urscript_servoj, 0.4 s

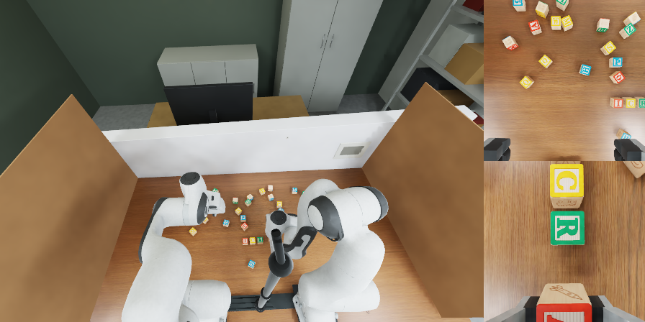R joints -4 17 19 -162 -61 176 29, 277 -87 52, -1 3 -100, 100 0 -1, 30. L joints -1 -38 0 -159 0 119 45, 321 237 314, -4 0 -100, -2 -100 0, 78. Camera -62 59 1166, 63 -1 -78, -5 -100 -3
servoj([-0.0746, 0.2894, 0.3236, -2.8261, -1.0644, 3.0657, 0.5089]) # right
rq_move(158) # right
servoj([-0.0196, -0.6577, -0.0010, -2.7808, -0.0045, 2.0809, 0.7815]) # left
rq_move(0) # left

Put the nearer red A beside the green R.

servoj([0.0768, 0.3748, 0.2272, -2.7454, -1.1869, 3.0518, 0.6838]) # right
rq_move(176) # right
